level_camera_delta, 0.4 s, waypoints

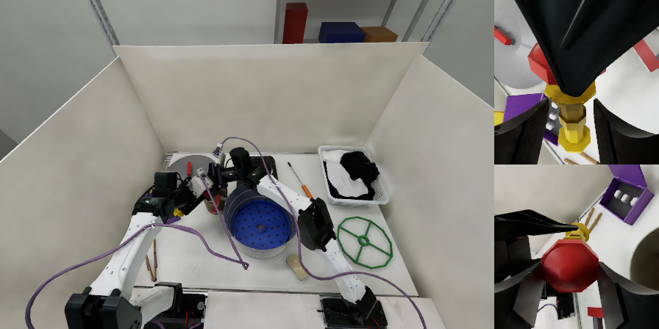R -186 648 438, -97 22 -5, 16 82 55, 56. L -231 671 408, 30 71 64, 62 36 -69, 47. Camera 873, -2 76 65, 100 2 0

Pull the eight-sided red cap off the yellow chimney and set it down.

R500500500500500500459 L501506505499499500501
